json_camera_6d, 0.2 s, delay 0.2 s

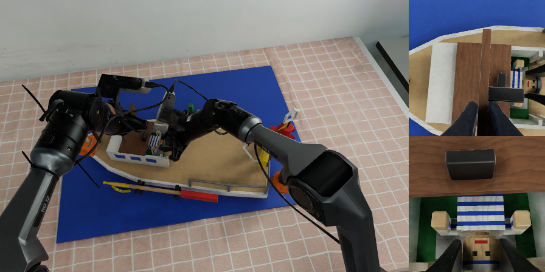R -106 19 807, -62 32 71, 18 -83 53, 24. L -184 -26 690, 6 9 99, 99 13 -7, 6. Camera 779, 0 -54 -84
{"right": {"position": [-0.106, 0.019, 0.807], "rotation": [-0.763, -0.456, -0.459, 0.176, -0.829, 0.530], "gripper": 0.024}, "left": {"position": [-0.184, -0.026, 0.690], "rotation": [0.134, -0.988, 0.078, 0.989, 0.128, -0.075], "gripper": 0.006}}

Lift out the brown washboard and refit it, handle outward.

{"right": {"position": [-0.116, 0.022, 0.810], "rotation": [-0.763, -0.453, -0.461, 0.168, -0.828, 0.536], "gripper": 0.000}, "left": {"position": [-0.184, -0.026, 0.690], "rotation": [0.134, -0.988, 0.077, 0.989, 0.128, -0.075], "gripper": 0.000}}
